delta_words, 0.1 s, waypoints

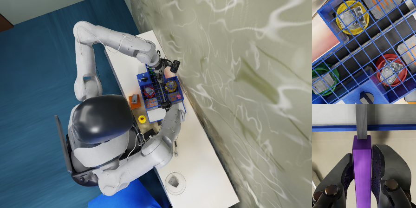R 113 1304 223, -3 99 12, 96 -1 27, 17. L 72 1088 458, 47 86 -17, -33 -1 -94, 119. Camera 1360, 1 97 25, 100 -1 0

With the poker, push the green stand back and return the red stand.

R right 3 up 1 near 14 tipaway 0 close 17 L near 1 tipaway 0 open 1
